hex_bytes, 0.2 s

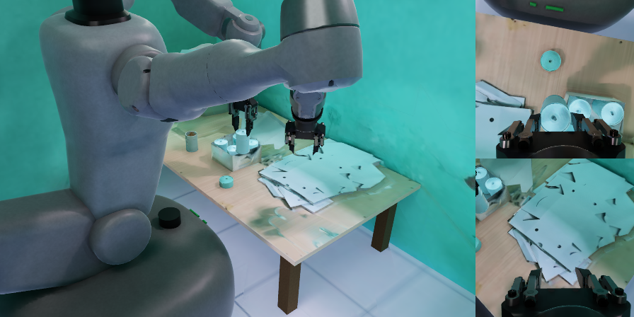R 163 563 999, 8 87 50, 99 0 -15, 46. L 10 616 1210, -1 100 -1, -76 -1 65, 40. Camera 755, 0 50 86, 100 1 0

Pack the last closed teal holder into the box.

80080080080080080087E78F8957D88097F9826FFF
